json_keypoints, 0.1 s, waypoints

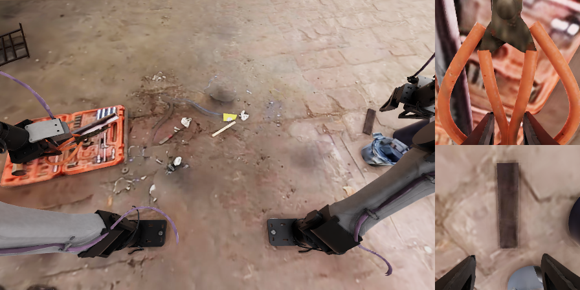R 361 -596 102, 14 -10 -99, -49 -87 2, 52. L 235 491 103, 10 -1 -99, -83 -55 -8, 22. Camera 60 -1 554, 38 0 -92, -1 -100 0
{"right": {"points": [344.6, -583.8, 220.3, 379.0, -564.5, 101.4, 343.1, -627.5, 102.9]}, "left": {"points": [223.2, 492.2, 222.0, 217.7, 479.8, 100.9, 252.7, 502.7, 104.3]}}

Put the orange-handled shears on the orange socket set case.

{"right": {"points": [345.1, -582.9, 219.5, 379.3, -564.8, 100.3, 342.9, -627.4, 102.3]}, "left": {"points": [222.2, 502.0, 192.6, 219.1, 487.9, 73.0, 236.1, 498.5, 73.0]}}
